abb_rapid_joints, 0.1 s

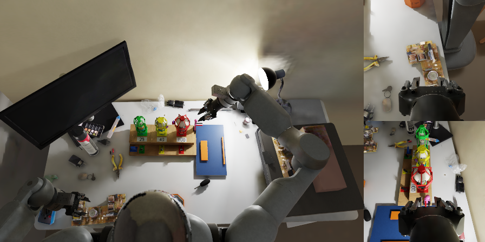R joints 16 45 -62 74 33 -20 -67, 554 -158 189, 1 51 -86, 100 -3 0, 33. L joints -29 27 97 -128 3 4 65, 168 339 95, -1 -31 -95, -99 13 -3, 48. Camera -20 -39 1305, 44 -3 -90, -2 -100 2
T_ROB_R: MoveAbsJ [15.7,45.4,-62.4,73.5,32.6,-19.6,-66.7], vmax, fine, tool0;
T_ROB_R: g_MoveTo 33.1;
T_ROB_L: MoveAbsJ [-29.1,26.8,97.1,-128.2,3.0,4.3,64.9], vmax, fine, tool0;
T_ROB_L: g_MoveTo 47.5;

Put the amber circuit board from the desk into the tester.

T_ROB_R: MoveAbsJ [15.6,45.4,-62.3,73.7,32.4,-19.6,-66.7], vmax, fine, tool0;
T_ROB_R: g_MoveTo 34.6;
T_ROB_L: MoveAbsJ [-27.5,26.1,97.6,-127.7,4.5,3.7,63.6], vmax, fine, tool0;
